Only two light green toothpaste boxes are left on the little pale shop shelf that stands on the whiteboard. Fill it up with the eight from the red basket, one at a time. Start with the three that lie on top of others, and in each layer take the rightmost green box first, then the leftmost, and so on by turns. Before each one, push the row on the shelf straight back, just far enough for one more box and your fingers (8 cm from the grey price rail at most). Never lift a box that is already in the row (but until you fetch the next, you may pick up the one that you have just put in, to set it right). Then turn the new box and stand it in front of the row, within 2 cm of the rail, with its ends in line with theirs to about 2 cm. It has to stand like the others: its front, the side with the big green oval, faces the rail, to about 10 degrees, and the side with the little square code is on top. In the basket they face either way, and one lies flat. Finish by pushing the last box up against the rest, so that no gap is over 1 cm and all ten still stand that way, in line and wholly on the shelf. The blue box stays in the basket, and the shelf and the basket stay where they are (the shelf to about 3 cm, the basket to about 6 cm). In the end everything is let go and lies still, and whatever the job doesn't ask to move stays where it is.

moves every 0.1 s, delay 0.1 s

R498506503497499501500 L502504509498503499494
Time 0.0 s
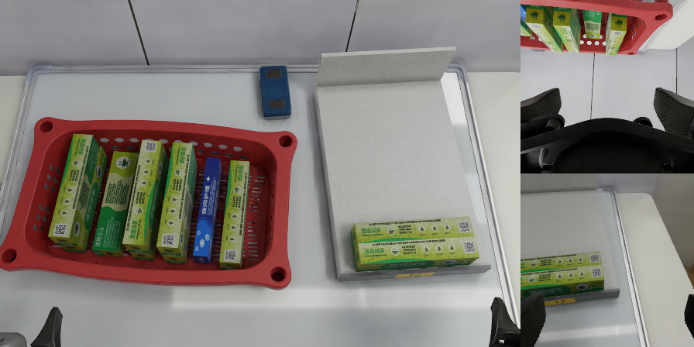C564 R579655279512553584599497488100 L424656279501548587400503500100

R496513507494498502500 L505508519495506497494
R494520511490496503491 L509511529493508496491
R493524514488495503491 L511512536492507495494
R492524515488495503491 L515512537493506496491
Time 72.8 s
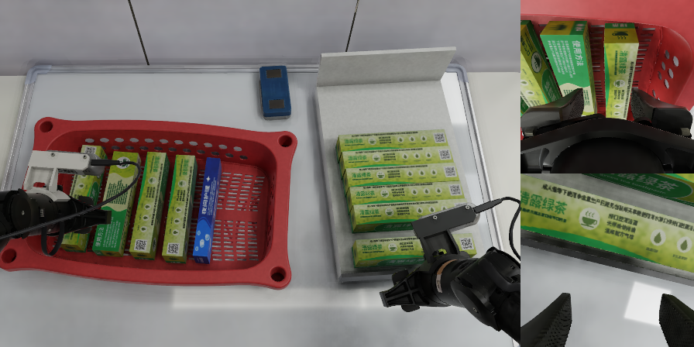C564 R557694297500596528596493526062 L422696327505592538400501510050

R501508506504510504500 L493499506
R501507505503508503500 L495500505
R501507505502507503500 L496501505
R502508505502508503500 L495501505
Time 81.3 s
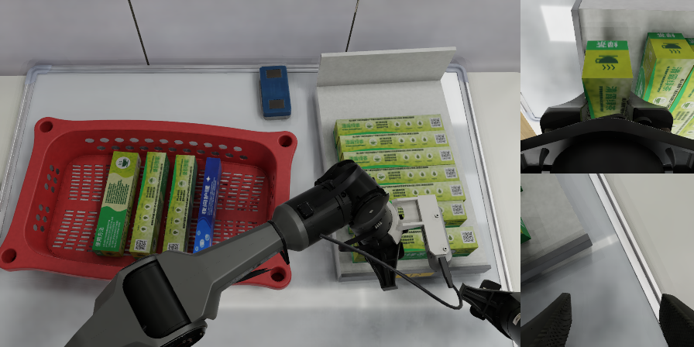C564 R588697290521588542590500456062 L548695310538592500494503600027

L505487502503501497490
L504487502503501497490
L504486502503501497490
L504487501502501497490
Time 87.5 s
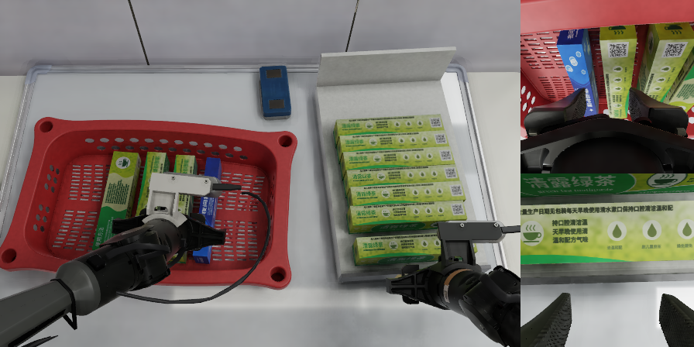C564 R560699299500593535600500501062 L465696323506586551401500512045

R492502502498497499500 L489502503501496500500
R494502502498498499500 L490502503501496500500
R496502502 L492502502
R499502501 L495500502
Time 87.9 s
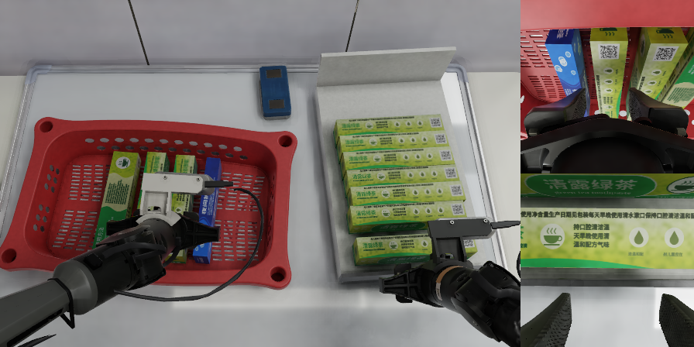C564 R558699300499594535600500504062 L463697323504586552400501507045

L497500501
L497500501
L497500501
L497500501
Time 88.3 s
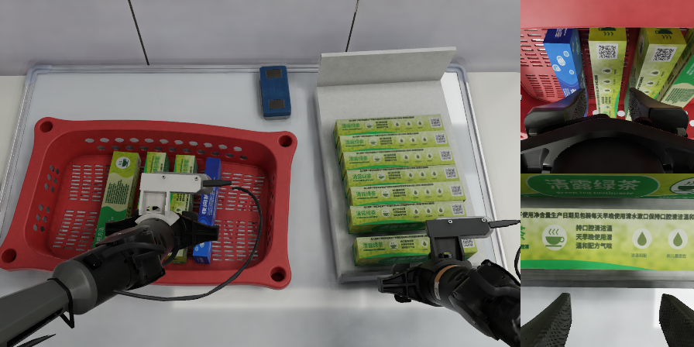C564 R558699300499594534600500504062 L462697323504586552400501506045

L498500501
hold
hold
hold
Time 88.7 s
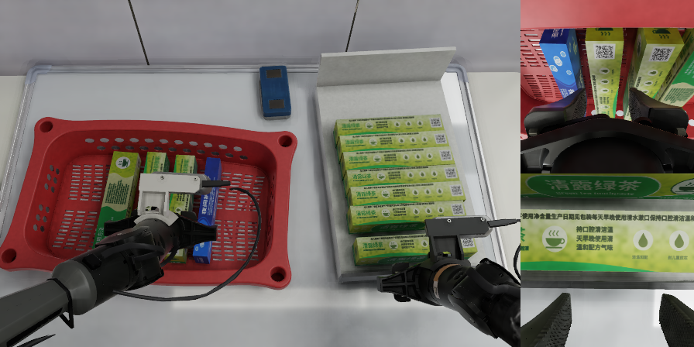C564 R558699300499594534600499505062 L462697324503585552400500506045

hold
R502501508 L500509500
R503503518 L500519501
R502502528 L500529500
R498500533 L500535500
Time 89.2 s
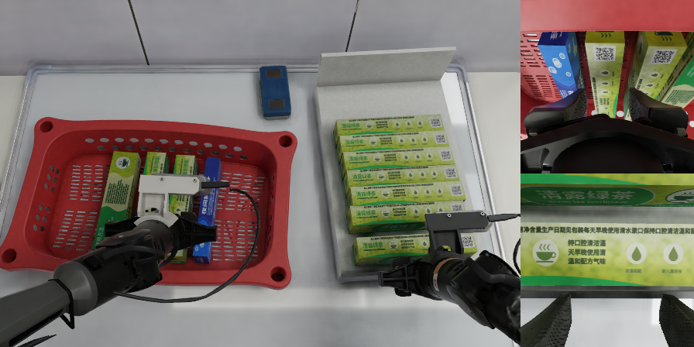C564 R559700303500594533600498504062 L462699324504585553400501506045

R497499535 L500531499
R496498536 L500525499
R497498533 L500517500
R496496533503500502500 L499513500
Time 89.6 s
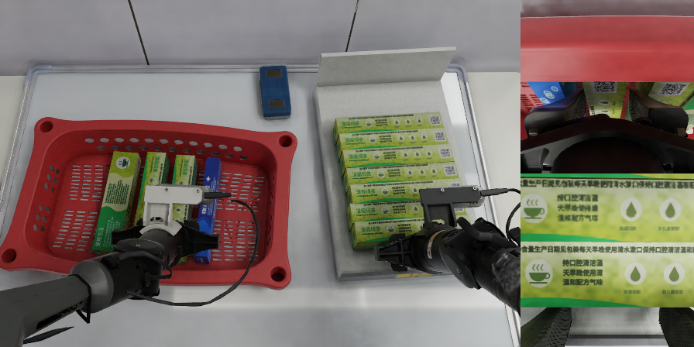C564 R559701312501595530600497504062 L462707324505584554400501507045

R495494527505500502500 L498509499499500501465
R495493520505500502500 L498508498498500501465
R496493514505500503500 L498506498498500502479
R496493513506500503500 L498506498498500502485
